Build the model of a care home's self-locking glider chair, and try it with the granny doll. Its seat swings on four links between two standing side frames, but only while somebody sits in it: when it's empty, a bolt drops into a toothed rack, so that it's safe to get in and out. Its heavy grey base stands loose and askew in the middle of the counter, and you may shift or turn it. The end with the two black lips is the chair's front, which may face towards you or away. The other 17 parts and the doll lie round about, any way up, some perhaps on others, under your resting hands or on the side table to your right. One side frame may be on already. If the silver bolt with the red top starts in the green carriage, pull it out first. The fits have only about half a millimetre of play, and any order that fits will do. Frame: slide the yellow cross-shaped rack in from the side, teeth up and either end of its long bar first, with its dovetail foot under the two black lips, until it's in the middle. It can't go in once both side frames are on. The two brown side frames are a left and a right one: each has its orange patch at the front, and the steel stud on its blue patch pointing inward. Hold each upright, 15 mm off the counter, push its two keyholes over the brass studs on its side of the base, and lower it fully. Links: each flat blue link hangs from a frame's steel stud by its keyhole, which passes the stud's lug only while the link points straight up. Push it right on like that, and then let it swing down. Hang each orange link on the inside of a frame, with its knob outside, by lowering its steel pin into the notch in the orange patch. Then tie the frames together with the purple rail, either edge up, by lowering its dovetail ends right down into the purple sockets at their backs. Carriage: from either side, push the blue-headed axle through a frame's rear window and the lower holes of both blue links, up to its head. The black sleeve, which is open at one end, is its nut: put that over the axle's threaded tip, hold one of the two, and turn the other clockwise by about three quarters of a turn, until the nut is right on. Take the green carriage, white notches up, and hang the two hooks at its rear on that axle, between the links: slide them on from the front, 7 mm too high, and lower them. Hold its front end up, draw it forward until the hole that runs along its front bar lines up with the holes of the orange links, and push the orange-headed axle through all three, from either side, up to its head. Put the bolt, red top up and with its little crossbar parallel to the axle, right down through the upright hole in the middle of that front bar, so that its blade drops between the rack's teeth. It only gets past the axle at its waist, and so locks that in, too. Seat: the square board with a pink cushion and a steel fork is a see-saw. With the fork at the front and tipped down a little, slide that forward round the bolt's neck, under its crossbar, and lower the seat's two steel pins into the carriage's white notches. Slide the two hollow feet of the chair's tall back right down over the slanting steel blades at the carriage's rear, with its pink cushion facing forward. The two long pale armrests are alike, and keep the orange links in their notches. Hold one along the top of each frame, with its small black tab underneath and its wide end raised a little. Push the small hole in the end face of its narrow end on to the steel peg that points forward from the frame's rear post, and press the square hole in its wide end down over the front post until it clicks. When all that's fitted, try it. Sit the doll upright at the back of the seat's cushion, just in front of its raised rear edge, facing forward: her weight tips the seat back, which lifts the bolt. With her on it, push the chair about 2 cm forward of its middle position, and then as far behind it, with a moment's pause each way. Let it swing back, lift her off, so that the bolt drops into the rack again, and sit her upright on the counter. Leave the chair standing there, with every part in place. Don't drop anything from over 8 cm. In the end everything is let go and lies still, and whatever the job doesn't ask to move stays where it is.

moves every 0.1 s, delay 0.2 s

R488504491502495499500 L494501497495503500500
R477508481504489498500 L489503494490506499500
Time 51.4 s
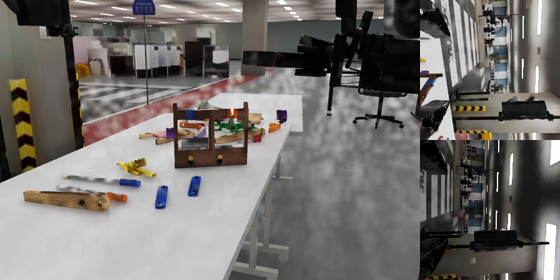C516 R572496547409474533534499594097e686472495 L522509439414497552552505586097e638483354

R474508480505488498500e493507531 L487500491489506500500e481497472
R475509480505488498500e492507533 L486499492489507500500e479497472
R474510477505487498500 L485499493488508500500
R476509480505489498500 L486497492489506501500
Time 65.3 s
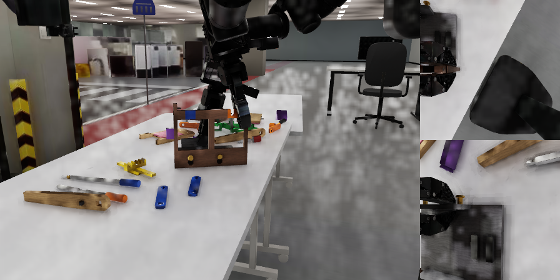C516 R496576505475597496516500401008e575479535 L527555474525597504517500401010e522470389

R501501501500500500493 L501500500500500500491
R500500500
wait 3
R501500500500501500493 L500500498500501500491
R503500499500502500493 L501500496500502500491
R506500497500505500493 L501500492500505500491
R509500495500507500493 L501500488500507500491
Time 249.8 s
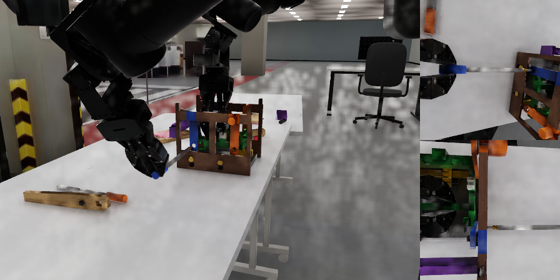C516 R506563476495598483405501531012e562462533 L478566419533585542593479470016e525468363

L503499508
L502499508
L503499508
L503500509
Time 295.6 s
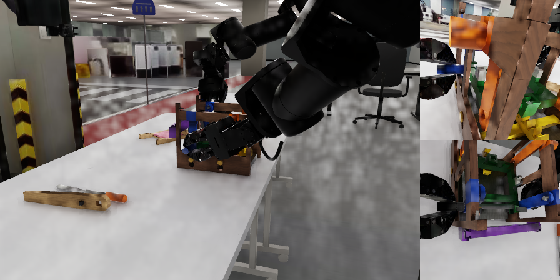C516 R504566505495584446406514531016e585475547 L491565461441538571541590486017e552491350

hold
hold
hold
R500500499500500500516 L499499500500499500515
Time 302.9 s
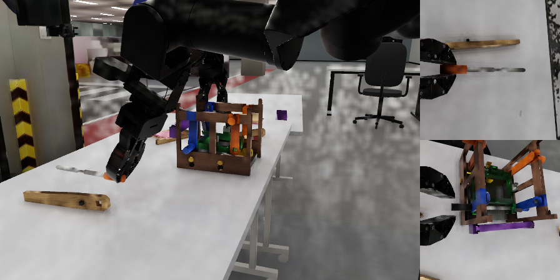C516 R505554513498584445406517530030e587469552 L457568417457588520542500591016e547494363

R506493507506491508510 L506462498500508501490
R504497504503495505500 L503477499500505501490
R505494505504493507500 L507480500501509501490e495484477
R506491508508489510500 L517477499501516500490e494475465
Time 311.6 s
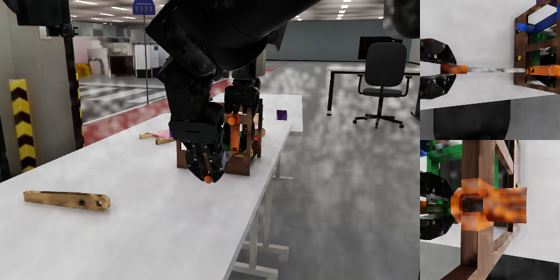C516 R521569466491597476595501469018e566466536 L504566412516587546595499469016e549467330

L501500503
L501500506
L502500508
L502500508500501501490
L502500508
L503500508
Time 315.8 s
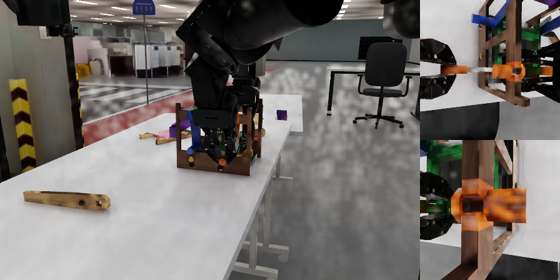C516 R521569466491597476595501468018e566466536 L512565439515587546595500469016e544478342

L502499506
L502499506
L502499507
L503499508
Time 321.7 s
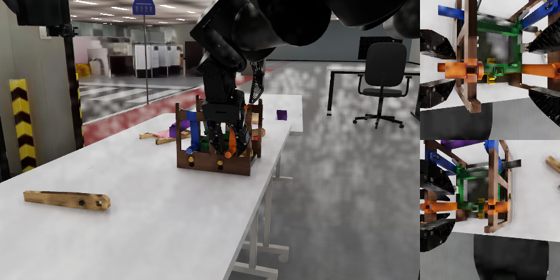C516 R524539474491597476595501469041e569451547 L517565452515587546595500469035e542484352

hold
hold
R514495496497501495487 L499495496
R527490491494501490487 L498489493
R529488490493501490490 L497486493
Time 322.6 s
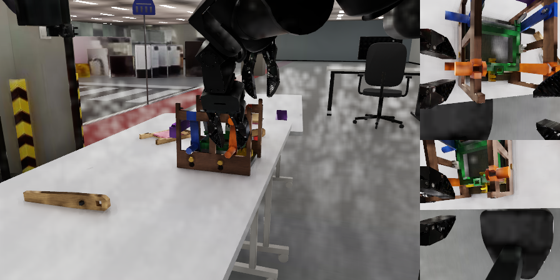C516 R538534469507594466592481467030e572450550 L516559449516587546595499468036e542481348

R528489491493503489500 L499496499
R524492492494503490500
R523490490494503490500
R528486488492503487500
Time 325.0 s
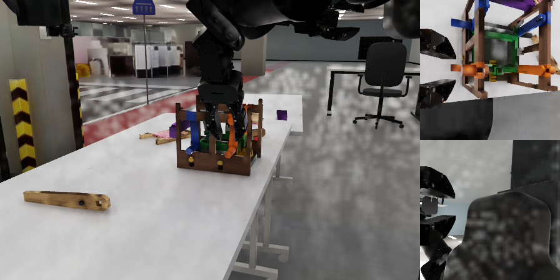C516 R581488442543508410506400494029e590457560 L515555447515587546595500468036e542478345

R487485498494509485500
R485488500494509484500
R483491501494509483500
R481494503495510484500
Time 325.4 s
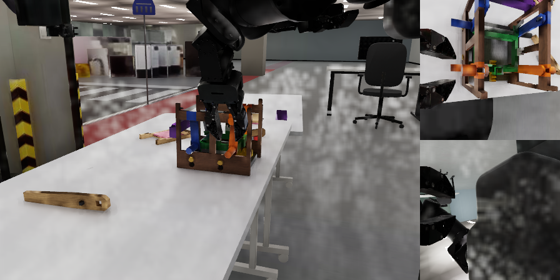C516 R577480441531489406483402506029e594460560 L515555447515587546595500468036e542478345

R480496505496510484500
R478499508496510483500
R477503510496510484500e515507502
R477508512497511484500e516507502
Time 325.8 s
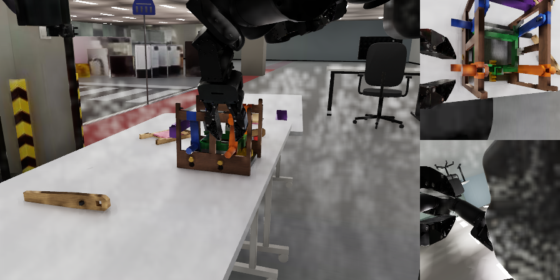C516 R569476443514475404462409518029e599462561 L515555447515587546595500468036e542478345

R477509514497511484500
R477513516498511483500
R478516518498510483500
R479520520499510484500
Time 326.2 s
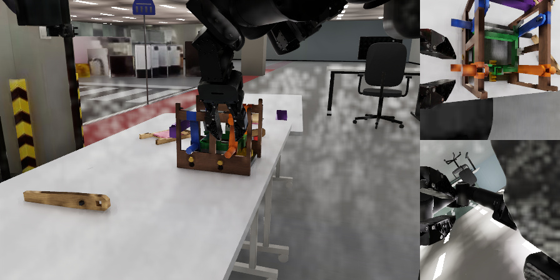C516 R559477448493469405446422530029e604463562 L515555447515587546595500468036e542478345

R480521521499511484500
R482524523500511484500
R484526523500510484500
R490519515500506490500
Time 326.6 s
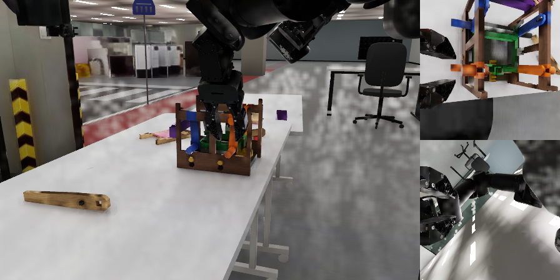C516 R550483456471470409435437542029e609463563 L515555447515587546595500468036e542478345

R492520515500506490500
R489524521500509487500e515502501
R493523517501507490500e513502500
R493521518500507491500
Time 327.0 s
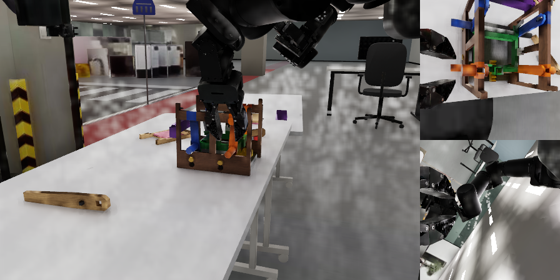C516 R544491464456475414430449550029e613462564 L515555447515587546595500468036e542478345

R491524522500508489500
R495525520501507489500
R496526519501507489500
R496528522500508488500
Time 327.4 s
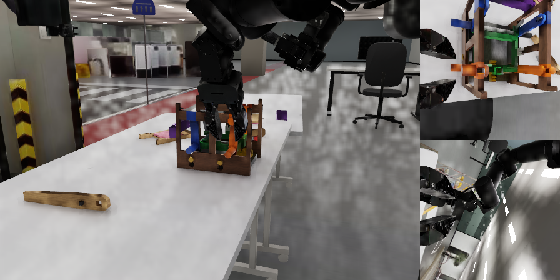C516 R541499472444482419429460558029e618462565 L515555447515587546595500468036e542478345

R498528521501507489500
R499528521501507490500
R499529524501508489500
R501530524501507489500
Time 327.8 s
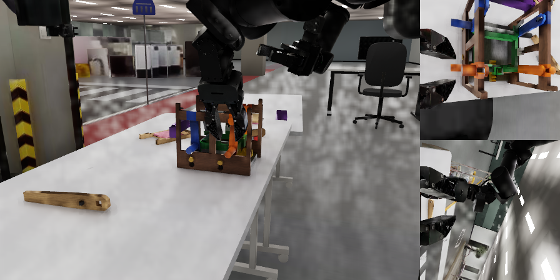C516 R538508481433491426431470566029e621460565 L515555447515587546595500468036e542478345

R503530523501507489500
R503530523501507489500
R505531524501507489500
R506531524502508489500
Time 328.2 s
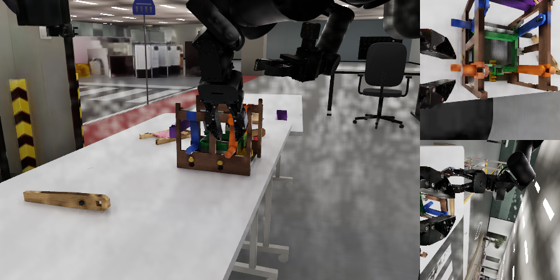C516 R538519491425502434435480573029e624459565 L515555447515587546595500468036e542478345

R507532524502508489500
R507530524501507490500e510501499
R506521515501504493500e508502499
R506521516501505493500
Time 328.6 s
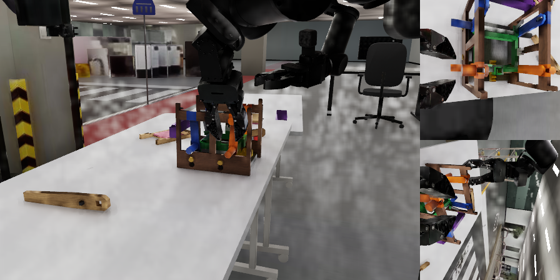C516 R539530501419515443441488580029e627459566 L515555447515587546595500468036e542478345

R507525521501507492500
R510530524502507490500
R508522516502504493500
R509521515501504494500
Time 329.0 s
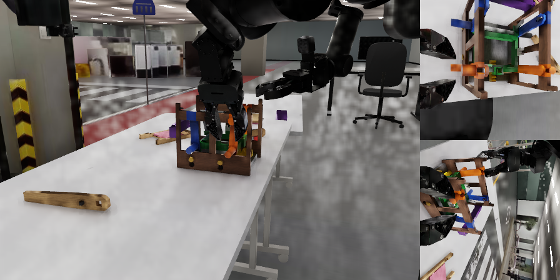C516 R541539509416524451448493585029e629459565 L515555447515587546595500468036e542478345

R511526520501506492500
R514530521501507490500
R510521514501504493500
R511522514502504493500
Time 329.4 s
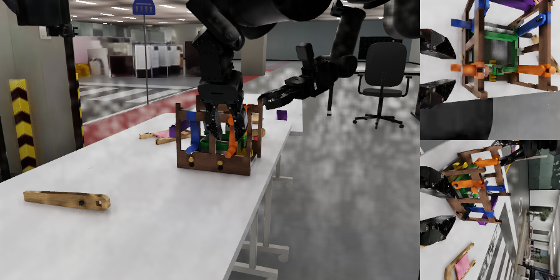C516 R544548517415533458455497589029e630459565 L515555447515587546595500468036e542478345

R512527519502506492500
R514529520502506491500
R511522514501504493500
R509517510501503495500
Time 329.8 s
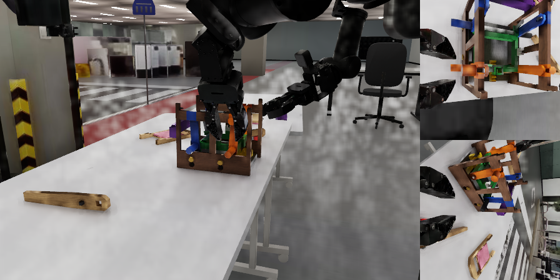C516 R548557524416542466462499593029e631459565 L515555447515587546595500468036e542478345

R509518510501503495500
R509517510501503495500
R508514507501503496500
R507512505501502496500
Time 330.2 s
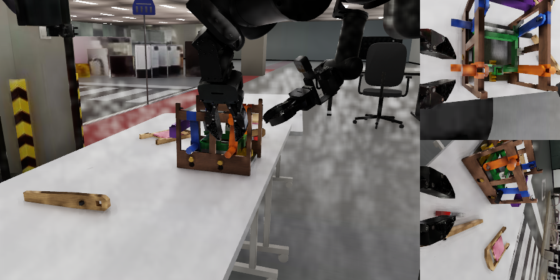C516 R550564530417549471467501595029e631460565 L515555447515587546595500468036e542478345

R506510504500501497500
R505508504500501497500
R505508504501501497500
R505508503500501498500
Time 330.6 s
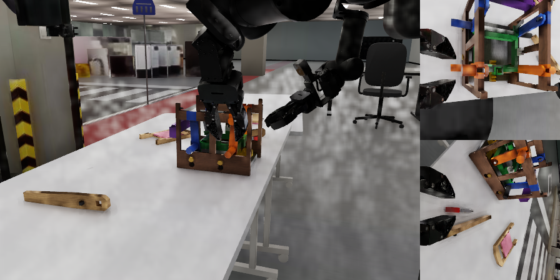C516 R552567532419552474470501596029e631460564 L515555447515587546595500468036e542478345

R504507504500502498500
R504506502
R503504500
R503503499
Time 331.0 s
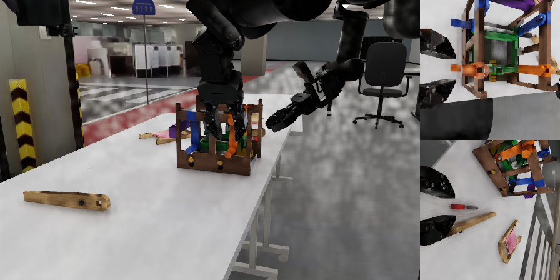C516 R553570534419554476472501596029e631461564 L515555447515587546595500468036e542478345

R503503499
R502503499
R501502500
hold
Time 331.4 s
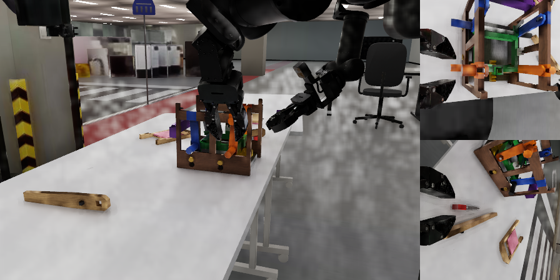C516 R553570534420554476473501596029e631461564 L515555447515587546595500468036e542478345

hold
R490509497
R478517493500499500500
R476513492
R479507497
R484507498
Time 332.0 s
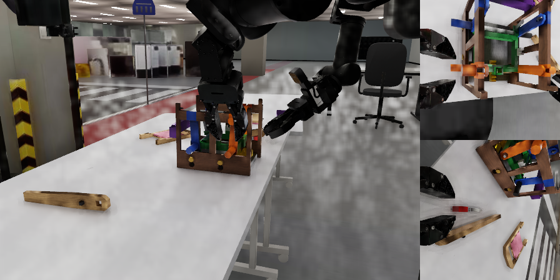C516 R550575532420555476472502596029e628465563 L515555447515587546595500468036e542478345

R485506497
R490502499500499500471
R495500501500499500471
R498500502500500500481
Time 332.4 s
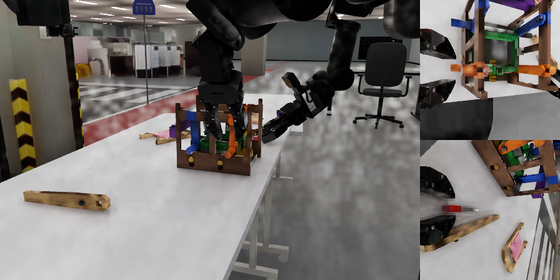C516 R544578530420555475471502596025e625469561 L515555447515587546595500468036e542478345

R499500502501501500490
R499500502501500500490
R500500501500500500490
R500494501
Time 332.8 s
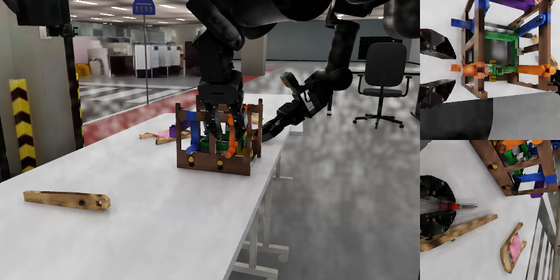C516 R543578530420555475471502596012e625469561 L515555447515587546595500468036e542478345

R500487501
R498473500
R497462498
R497473498
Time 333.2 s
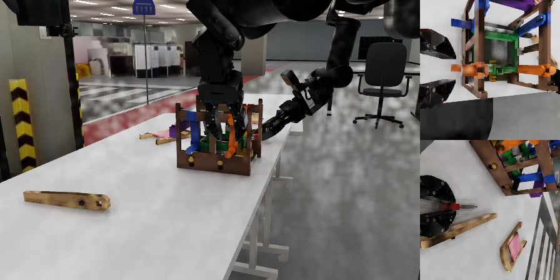C516 R544575531421556475472502596012e626466563 L515555447515587546595500468036e542478345

R497489498
R498497498
R498497498
R498497498
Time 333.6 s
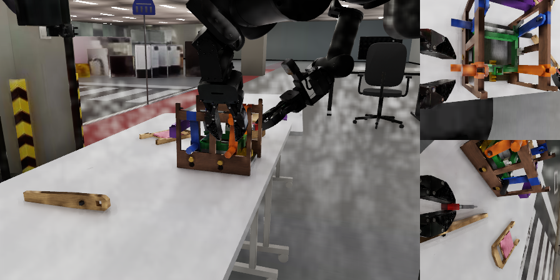C516 R544568531421556475472502596012e629459565 L515555447515587546595500468036e542478345

R498497498
R498498500
R499499500
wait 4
R494479487499495506490
R489459474498491511490
R487451470497490513490
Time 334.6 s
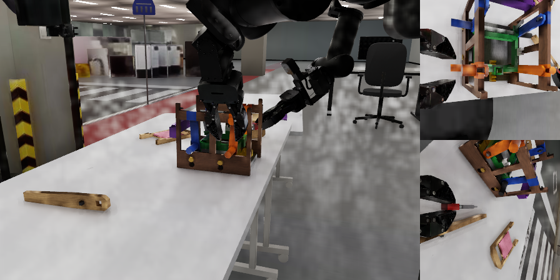C516 R543566529420554474470502595012e629459565 L515555447515587546595500468036e542478345

R487451469498489513490
R488452468499489513490
R488451466499488514490
R489453465500488515490
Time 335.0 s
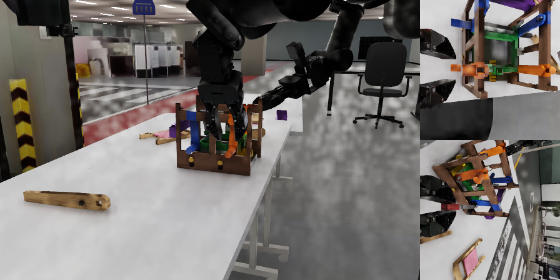C516 R539547517417538460456497590012e630455566 L515555447515587546595500468036e542478345

R490454466501488515490
R492456467501488514490
R493457467502487515490
R496459467503487515490
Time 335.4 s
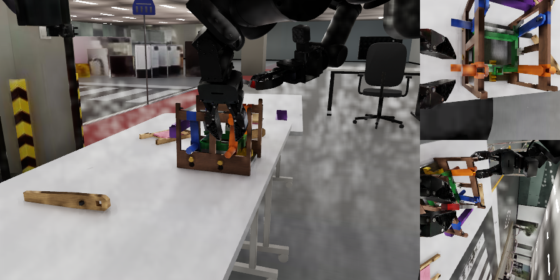C516 R535528502419521445442486580012e630454567 L515555447515587546595500468036e542478345

R497460468503488515490e499501500
R499462469503488515490e499503499
R501465470503489515490
R503468471504489515490
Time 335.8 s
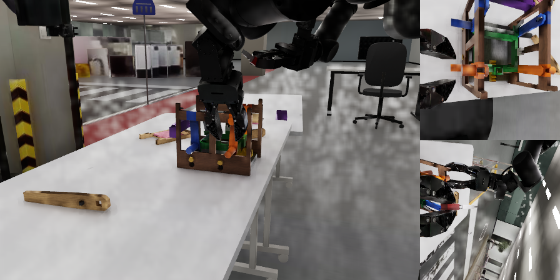C516 R534511489428507431433468567012e628453567 L515555447515587546595500468036e542478345

R504468472504489515490
R504469475504490516490
R506472475505490516490
R506475477505490515490
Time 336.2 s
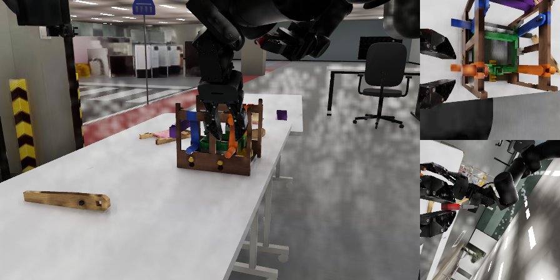C516 R536499477440497420432449553012e626454567 L515555447515587546595500468036e542478345

R507476478505490516490
R508479480506490516490
R508480481506491516490
R509483483506491516490
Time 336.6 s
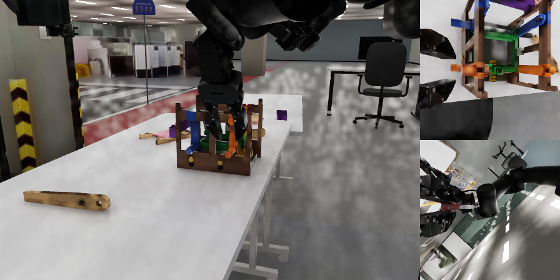C516 R539489467454492412439430538012e622455567 L515555447515587546595500468036e542478345

R510485484506491516490
R509488486507491516490
R509489487507491516490
R509492489507492516490
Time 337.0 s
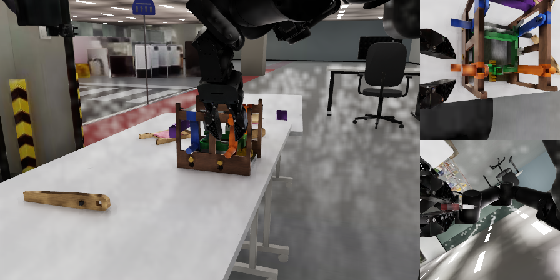C516 R544484460468492406453415523012e619455567 L515555447515587546595500468036e542478345

R509494490507492516490e494505498
R508496492507492516490e494506498
R508499494508492515490
R507502496508492515490
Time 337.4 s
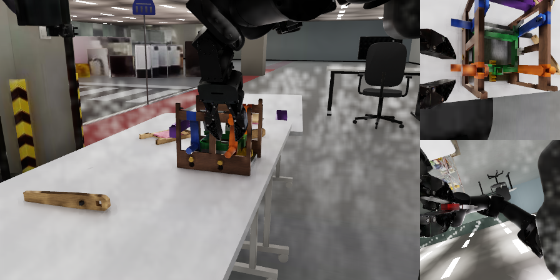C516 R548481456482497402473404508012e615456566 L515555447515587546595500468036e542478345

R506504497509492515490
R503505499509493515490
R502506500510493515490
R502507501510493515490
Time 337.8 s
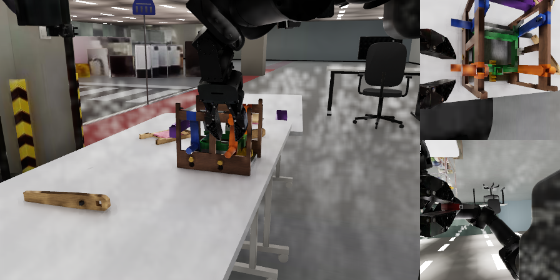C516 R551484454493507401495400493012e612456566 L515555447515587546595500468036e542478345

R501509502510493515490
R500510503510493515490
R499511504510493515490
R497512505510493514490
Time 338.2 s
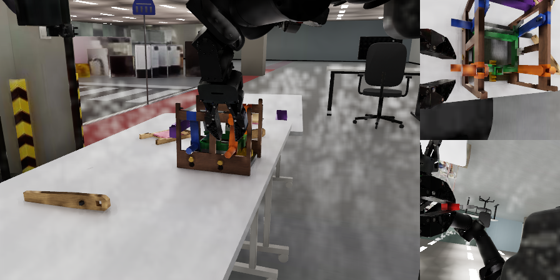C516 R552489456500522403518404478012e609455566 L515555447515587546595500468036e542478345

R496513505510493514490e491504497
R494513506511493514490e491505497
R493514506510493514490
R491516508511493515490
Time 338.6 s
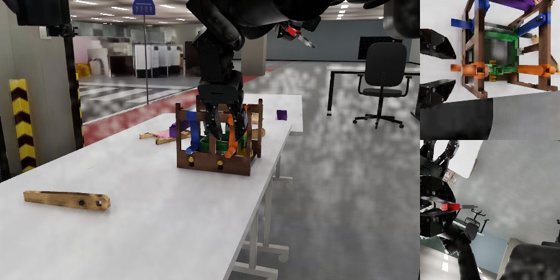C516 R551495458504538408540415466012e606455565 L515555447515587546595500468036e542478345

R491515508511493514490
R490515508510493514490
R489516508510493514490
R488517508511493513490
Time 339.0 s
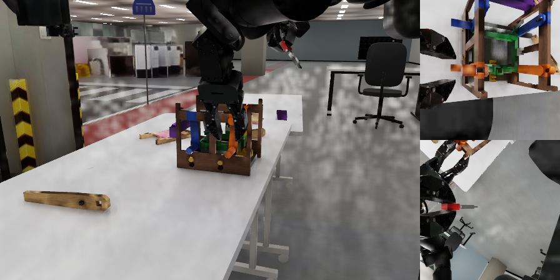C516 R547503462503554416560432458012e603456564 L515555447515587546595500468036e542478345

R487516508512492513490
R487517508512492513490
R487517507511492512490
R486519508511491512490
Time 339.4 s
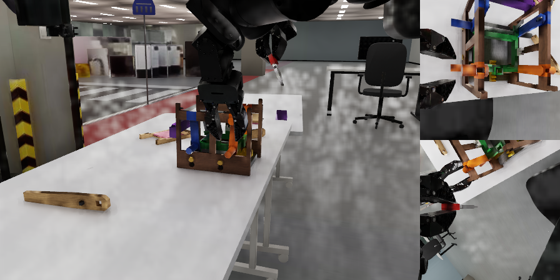C516 R541511467498568427577454455012e599456563 L515555447515587546595500468036e542478345

R485520508512491512490
R484523507511491511490
R483527507511490511490
R492517503507494506490e494507495
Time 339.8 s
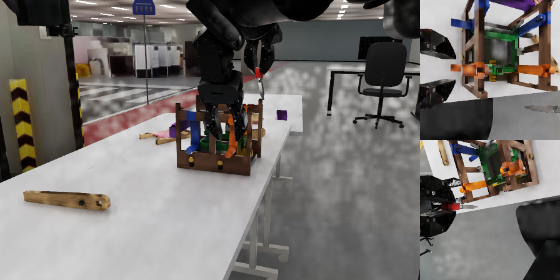C516 R533519472492579440588478459012e595457562 L515555447515587546595500468036e542478345

R495517501505496504490e495508495
R490522502506495506490
R493524502506495504490
R496517501504497503490
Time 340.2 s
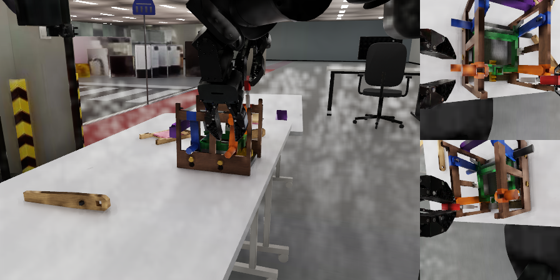C516 R527528475487585449594493465012e592459560 L515555447515587546595500468036e542478345

R498514500
R500514499
R501514499
R501511499
